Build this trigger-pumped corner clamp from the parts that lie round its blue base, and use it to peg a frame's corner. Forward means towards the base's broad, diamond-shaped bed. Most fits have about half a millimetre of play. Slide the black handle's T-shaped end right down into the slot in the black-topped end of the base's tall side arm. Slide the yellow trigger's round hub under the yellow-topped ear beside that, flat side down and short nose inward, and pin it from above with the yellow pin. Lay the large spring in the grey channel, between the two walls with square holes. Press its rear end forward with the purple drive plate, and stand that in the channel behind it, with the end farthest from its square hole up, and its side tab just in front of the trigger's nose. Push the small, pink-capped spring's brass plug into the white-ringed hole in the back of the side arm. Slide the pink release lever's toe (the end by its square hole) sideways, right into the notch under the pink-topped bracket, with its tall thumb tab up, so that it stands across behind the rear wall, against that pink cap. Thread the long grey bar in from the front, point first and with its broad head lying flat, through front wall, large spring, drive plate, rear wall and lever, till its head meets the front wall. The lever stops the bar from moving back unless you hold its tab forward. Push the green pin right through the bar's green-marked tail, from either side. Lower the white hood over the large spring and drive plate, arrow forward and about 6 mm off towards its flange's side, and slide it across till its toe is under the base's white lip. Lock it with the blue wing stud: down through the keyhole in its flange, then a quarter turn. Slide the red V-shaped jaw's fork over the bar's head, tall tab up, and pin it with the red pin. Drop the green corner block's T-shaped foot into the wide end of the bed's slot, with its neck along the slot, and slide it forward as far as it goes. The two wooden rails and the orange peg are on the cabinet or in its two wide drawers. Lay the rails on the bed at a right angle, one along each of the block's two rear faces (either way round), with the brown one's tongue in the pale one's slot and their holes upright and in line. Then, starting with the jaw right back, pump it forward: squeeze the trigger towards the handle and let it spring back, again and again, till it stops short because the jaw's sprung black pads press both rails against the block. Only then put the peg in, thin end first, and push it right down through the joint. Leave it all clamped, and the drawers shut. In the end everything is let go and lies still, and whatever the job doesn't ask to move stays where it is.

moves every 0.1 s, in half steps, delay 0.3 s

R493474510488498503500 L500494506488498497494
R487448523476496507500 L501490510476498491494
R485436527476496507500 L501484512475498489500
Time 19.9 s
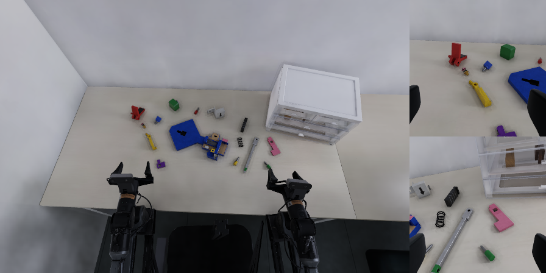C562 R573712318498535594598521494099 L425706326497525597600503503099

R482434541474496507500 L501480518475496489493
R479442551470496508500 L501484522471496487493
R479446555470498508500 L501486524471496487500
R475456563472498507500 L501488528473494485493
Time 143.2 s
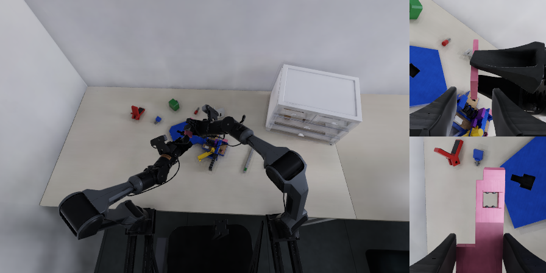C562 R477709364427562529563577495041 L474705354537540584577436496031

L507508516
L509510518
L509510518
L507508514
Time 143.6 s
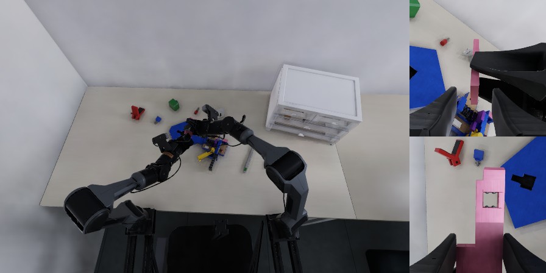C562 R477709364427562529563577495041 L476706356538540583577436496031

L504506508
L502504506
L502504504
L502504504
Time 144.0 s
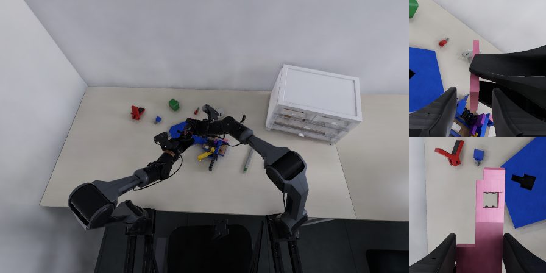C562 R477709364427562529563577495041 L477707358538540583577436496031

L502504504
hold
hold
hold
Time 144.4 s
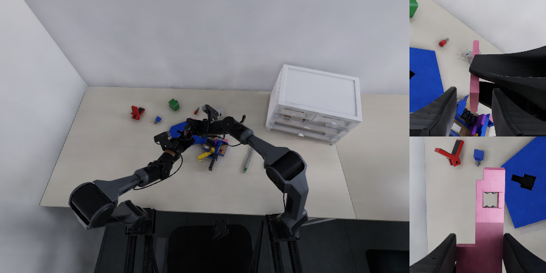C562 R477709364427562529563577495041 L477707358538540583577436496031

hold
L500500500500500500468
L500500500500500500468
L500500500500500500483
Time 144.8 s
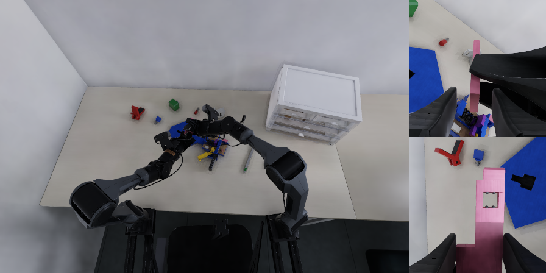C562 R477709364427562529563577495041 L477708359538541583576436497031

L500500500500500500493
L500500500500500500493
L500500500500500500493
hold
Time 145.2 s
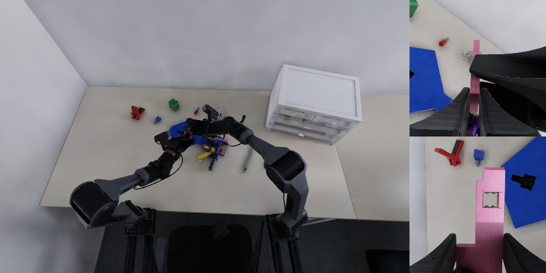C562 R477709364427562529563577495041 L477708359538541583576436497008

hold
hold
hold
R500502500500500500514
R500502500500500500512
R500502500500500500507
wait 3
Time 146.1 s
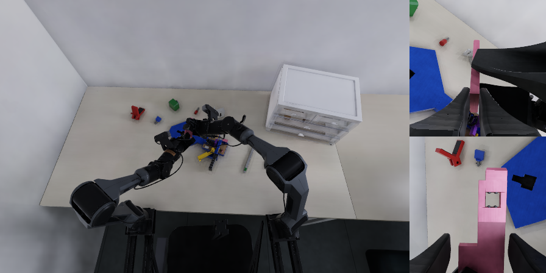C562 R477709364427562529563577495052 L477708359538541583577436497008

R516492493
R529480488
R541472482
R549472481
R537488486
R524502493
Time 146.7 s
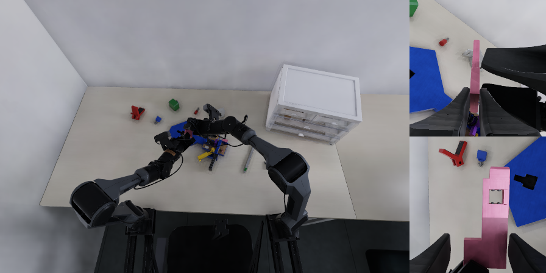C562 R479706363426561529562578496052 L477708359538541583577436497008

R512512495
R510514497
R510514497
R508514498
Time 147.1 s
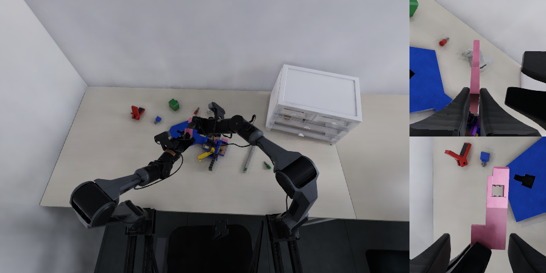C562 R483701362426560530562579497052 L477708359538541583577436497008

R508510500
R504506500
hold
hold
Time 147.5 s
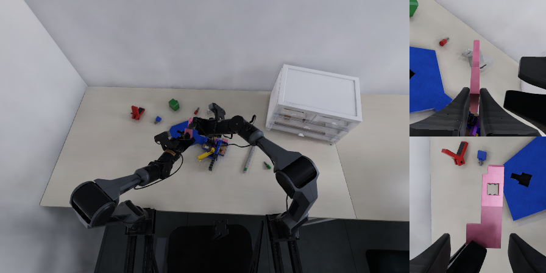C562 R484702361426561529563578496052 L477708359538541583577436497008

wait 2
R530500494504498492500
R559500487509496484500
R579500482513494477500
R585500480513494475500 L528504503504504508493
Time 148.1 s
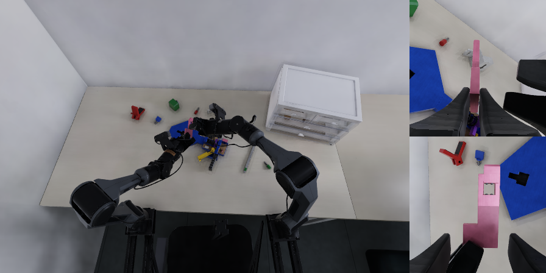C562 R484703361427562529563577495052 L477708359538541583577436497008

R585504476513492475500 L556508507509506516493
R585506476513492475500 L577510510511508521493
R583510472513492473500 L580518506511506525493
R583510472513492473500 L578524500511506527493
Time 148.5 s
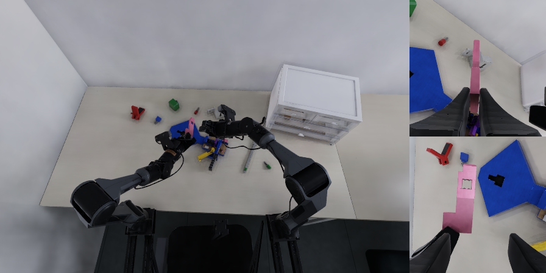C562 R497702358433568531572570501052 L479708359538541583578437495008

R583512470511492473500 L576530494510504530493
R583514470509492474500 L569534486510504532493
R582516468509494474500 L563538479508504532493
R580516466509494474500 L559542475508504532493
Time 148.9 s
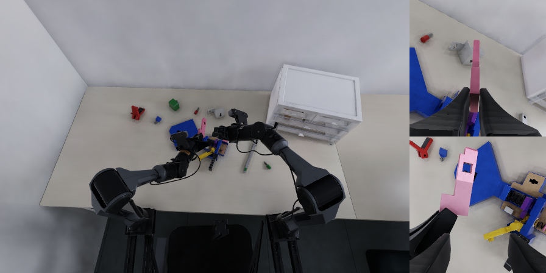C562 R511703353442575533580559508052 L493711359537541583585448487008

R580518466509494472500 L553544469506502532493
R580518464507494472500 L548544466506502532493
R578518464507494472500 L544546464504502532493
R578520462505494472500 L538548460504502534493
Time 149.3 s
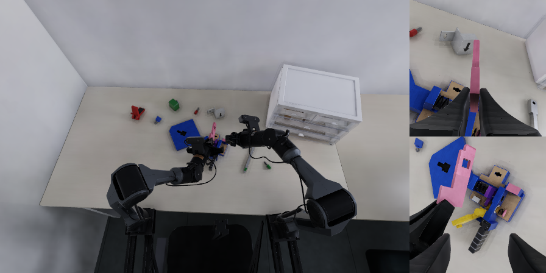C562 R525705347452581535588547512052 L504717356533543584592464482008

R578520460505494472500 L532548456504504534493
R578522460505494472500 L530548454502504534493
R576522458503496472500 L522550461501502528493
R576522458503496472500 L516554465501502524493
